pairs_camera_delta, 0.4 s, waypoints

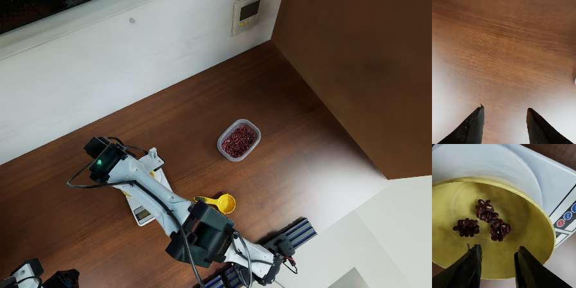R -257 129 623, -17 43 89, 76 63 -16, 27. L -381 346 477, -23 7 97, 71 -67 21, 41. Camera 726, 0 -30 -95

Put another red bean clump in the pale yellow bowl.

R: position x=+58 y=-45 z=-30 rotation rx=+2.9 ry=-3.2 rz=-6.6 grip=+1 | L: position x=+0 y=+0 z=+0 rotation rx=+0.0 ry=+0.0 rz=+0.0 grip=-1
